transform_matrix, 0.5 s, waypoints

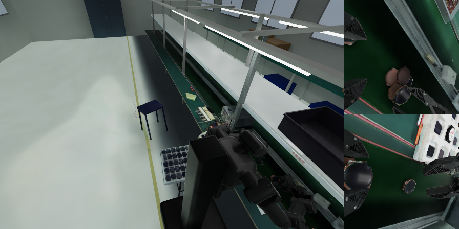R 511 -21 61, 6 79 -61, 94 15 29, 56. L 498 142 94, 50 -50 -71, -71 -70 0, 70. Camera -527 -484 1350, 20 75 -63, 97 -25 0
right matrix: -0.321 0.945 0.064 0.511 0.598 0.150 0.787 -0.021 0.734 0.291 -0.613 0.061; gripper: 0.056
left matrix: 0.500 -0.710 0.496 0.498 -0.504 -0.705 -0.499 0.142 0.704 -0.001 -0.710 0.094; gripper: 0.070

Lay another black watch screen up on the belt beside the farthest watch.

right matrix: -0.200 0.967 0.156 0.503 0.624 0.004 0.781 -0.071 0.755 0.253 -0.605 0.088; gripper: 0.015
left matrix: 0.501 -0.709 0.497 0.498 -0.502 -0.705 -0.501 0.142 0.705 0.002 -0.709 0.094; gripper: 0.071
